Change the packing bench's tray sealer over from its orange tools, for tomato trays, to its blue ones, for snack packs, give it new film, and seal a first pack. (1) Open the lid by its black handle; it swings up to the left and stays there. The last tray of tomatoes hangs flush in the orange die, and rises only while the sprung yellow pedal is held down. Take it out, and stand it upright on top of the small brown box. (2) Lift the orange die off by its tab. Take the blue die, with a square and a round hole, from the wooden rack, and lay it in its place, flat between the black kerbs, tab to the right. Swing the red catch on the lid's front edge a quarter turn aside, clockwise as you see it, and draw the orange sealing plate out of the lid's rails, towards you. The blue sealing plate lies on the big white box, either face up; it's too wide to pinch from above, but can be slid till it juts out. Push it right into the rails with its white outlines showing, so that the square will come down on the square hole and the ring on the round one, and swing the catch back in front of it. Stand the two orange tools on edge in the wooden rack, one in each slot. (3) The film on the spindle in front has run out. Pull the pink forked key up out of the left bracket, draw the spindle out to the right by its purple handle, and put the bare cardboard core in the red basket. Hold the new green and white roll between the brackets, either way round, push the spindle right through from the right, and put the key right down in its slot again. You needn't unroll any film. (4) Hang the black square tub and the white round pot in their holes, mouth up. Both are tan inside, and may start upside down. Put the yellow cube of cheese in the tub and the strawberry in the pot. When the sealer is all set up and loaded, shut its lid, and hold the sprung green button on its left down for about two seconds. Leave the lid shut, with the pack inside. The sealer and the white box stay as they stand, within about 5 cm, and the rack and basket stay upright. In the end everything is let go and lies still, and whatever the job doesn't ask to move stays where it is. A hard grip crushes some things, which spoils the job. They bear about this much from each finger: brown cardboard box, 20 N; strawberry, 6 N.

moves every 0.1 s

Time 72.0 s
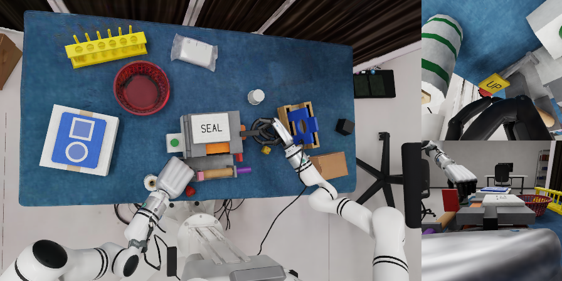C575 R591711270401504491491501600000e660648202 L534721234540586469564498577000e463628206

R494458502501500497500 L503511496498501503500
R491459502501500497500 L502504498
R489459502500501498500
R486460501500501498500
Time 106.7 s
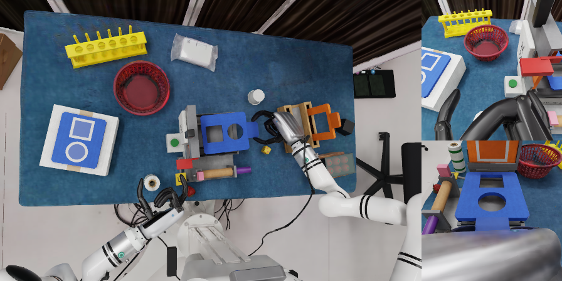C575 R592707272420559492490500599049e653618218 L517684236493564576600500509093e456621199

R492515499499501505490
R492511499500500505490
R495509500500500504490
R496508500500500503490
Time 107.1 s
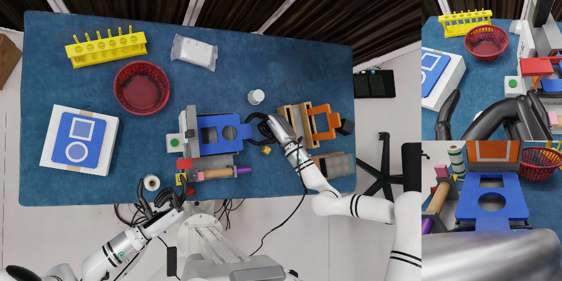C575 R589711271416554491490501599049e653624217 L517684236493564576600500509093e456621199

R497506500500500503490
R497506500
R497506500500501502490
R496505500500501503490
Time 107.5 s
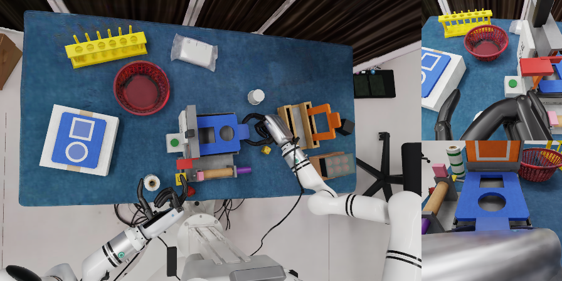C575 R587714271415552491490501599049e653628217 L517684236493564576600500509093e456621199

R498503500
hold
hold
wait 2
R500502501501501500490
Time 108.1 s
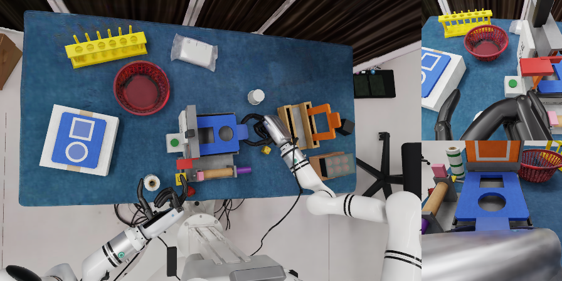C575 R587715271414550491490501600049e653630216 L517684236493564576600500509093e456621199

R500506500502501499490
R500505499
R501505500
R501506501
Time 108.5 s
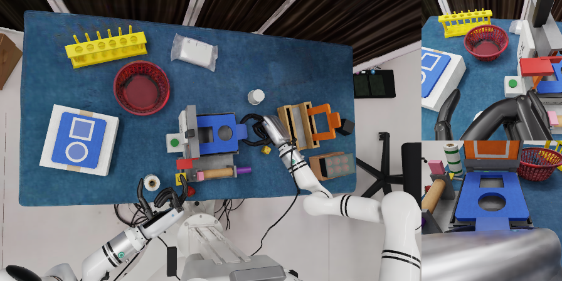C575 R587716271414551493491499600049e652632216 L517684236493564576600500509093e456621199

R500507499499500501490
R499507498499500503490
R501505499500500501524
R501503499500500500524
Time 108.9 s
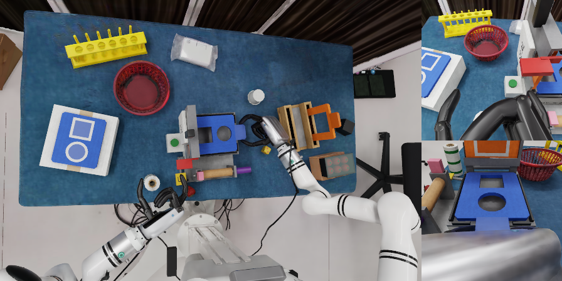C575 R586718271413549493491499600055e652635215 L517684236493564576600500509093e456621199

R501501500500500500515
R501501500500500500506
hold
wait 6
R513492501 L500500503
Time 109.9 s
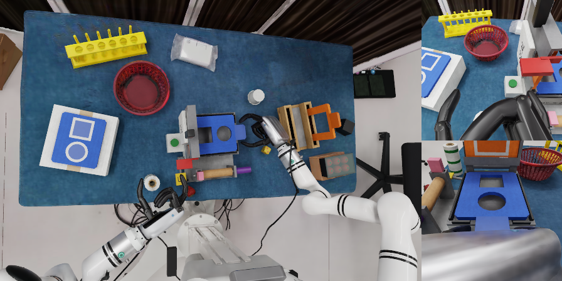C575 R587718271413548493491499600062e653634215 L517684236493564576600500509093e456621199

R526485502 L500500506
R527486504 L499500506
R513494502 L499500506
R502499500 L499500508
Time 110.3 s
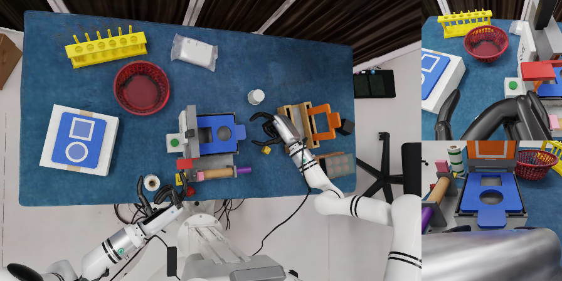C575 R594714272413549493492499600062e657630214 L517684238493565576600500509093e457620200

L499499515
L498500521
L494492514
L491486504
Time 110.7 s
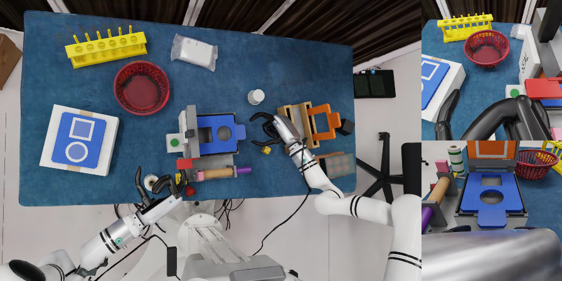C575 R594714272413549493492499600062e657630214 L515683244493565576600500509093e458617202

L495481500
L499480501
L506480501
L510482501
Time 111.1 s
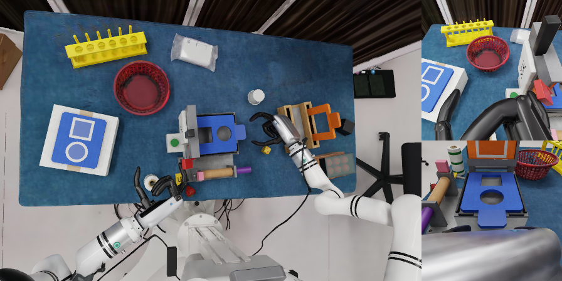C575 R594714272413549493492499600062e657630214 L516676244493565576600500509093e458611202

L508489501
L503496501
hold
L500500495
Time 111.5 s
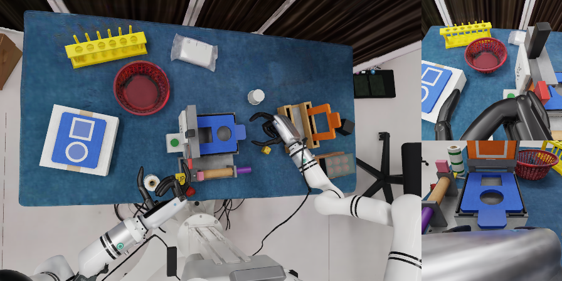C575 R594714272413549493492499600062e657630214 L517674244493564576600500509093e458609202

L500500490
L500501488
L500501493
L500501494
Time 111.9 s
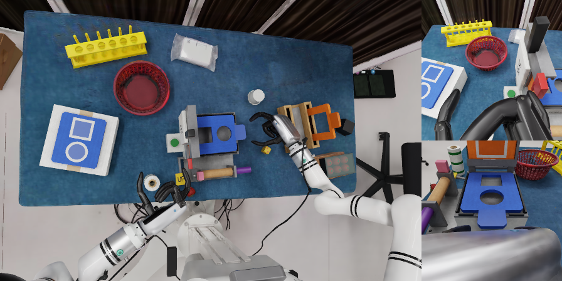C575 R594714272413549493491499600062e657630214 L517674241493564576600501509093e457610200

L501500493
L501501492
L500501493
L500501493
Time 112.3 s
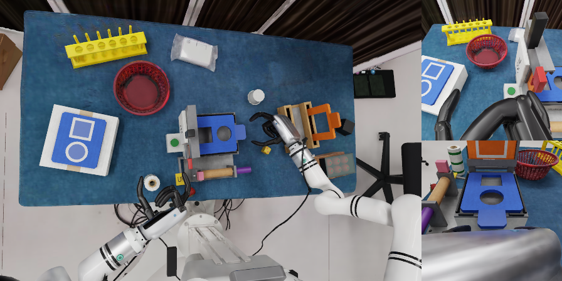C575 R594714272413549493491499600062e657630214 L517674238493564576600501509093e456610199

L500500494
L500500496
hold
hold
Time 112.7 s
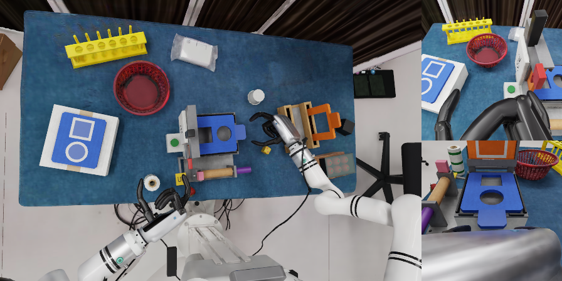C575 R594714272413549493491499600062e657630214 L517674237493564576600500509093e456611199

hold
L508513501500501499460
L516526502500501498460
L520534503500502498460
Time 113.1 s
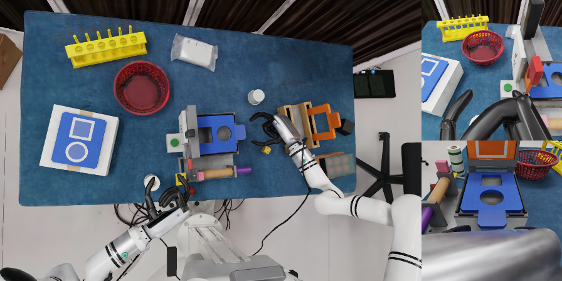C575 R594714272413549493491499600062e657630214 L520679237494564577600499508055e456617200

L514523501500501498476
L514521505501500498487
L517525510
L521530512502500498500
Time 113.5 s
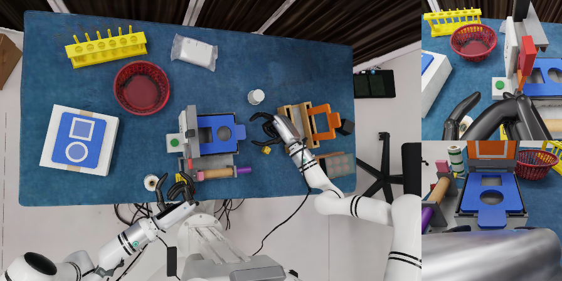C575 R594714272413549493491499600062e657630214 L527690240496563578600497507030e460630201

L516520508
L520515509502499498500
L525514513504498498500
L528515513504499498500
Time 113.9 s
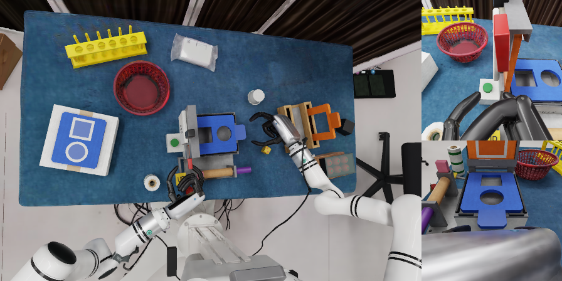C575 R594714272413549493491499600062e657630214 L534696244497560580599494508030e464640202

L520510508
L512505512
L506503516501499500500
L504502517
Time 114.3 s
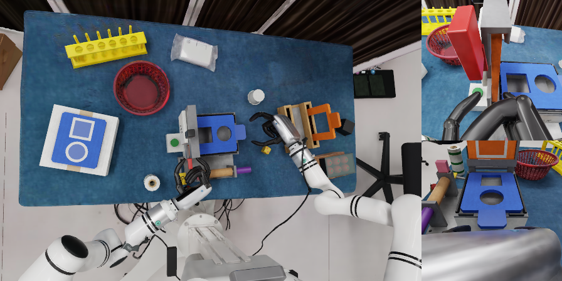C575 R594714272413549493491499600062e657630214 L539699249497558582599493509030e468644203

L504502511
L502501510
L501501508
L500500508
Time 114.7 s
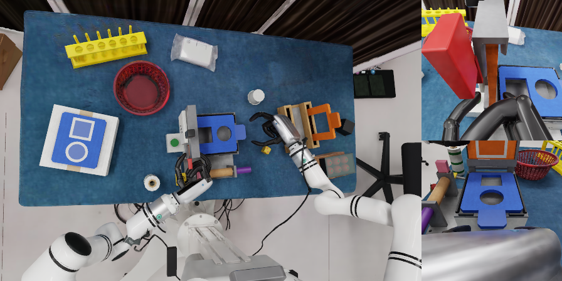C575 R594714272413549493491499600062e657630214 L540700253496558582599493509030e470644205

L501500507
L500500508
L500500508
L500500506
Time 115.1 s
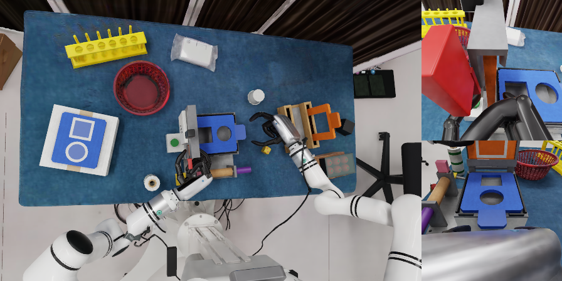C575 R594714272413549493491499600062e657630214 L540700256497558582599493509030e471644206

L500500503501500500471
L500500502501500500471
hold
hold
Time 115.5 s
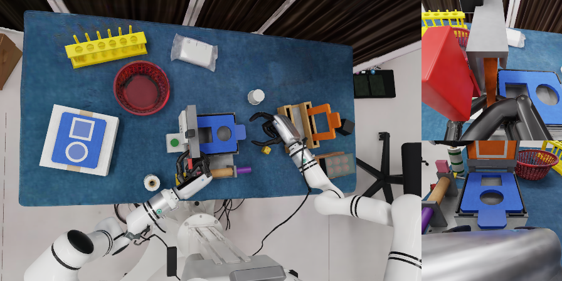C575 R594714272413549493491499600062e657629214 L540700256496557582599493509008e471644206

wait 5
L501499491
L501499482
R503485499497505499473 L502501476
R505470498495510498473 L502501476
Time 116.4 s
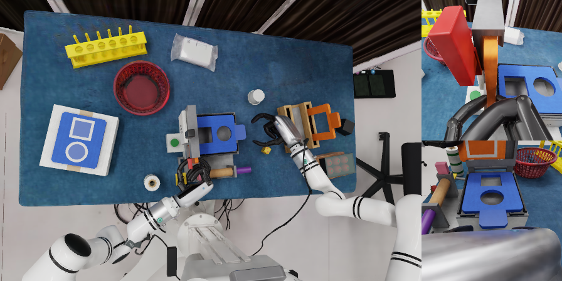C575 R595713271414550494494501600055e657627214 L540699251496556582599493509008e470645204

R505463500495512499487 L502501478
R505464498495512499500 L502501475
R505463498494512499500 L503501472
R504466499495511499500 L503501473
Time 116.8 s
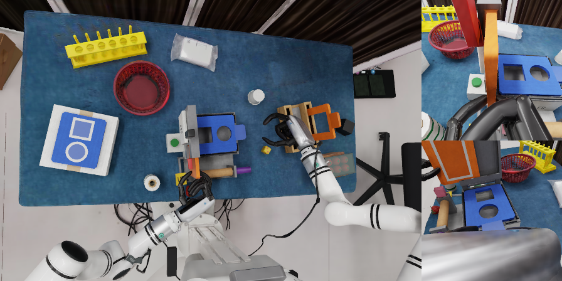C575 R598697271415552506514510599038e655609216 L541699240496556583599493509008e468649199

R504467499495512499500 L503501470
R505466497493514498500 L503501465
R503472498495510499500 L503501471
R501475498496509499500 L503501471
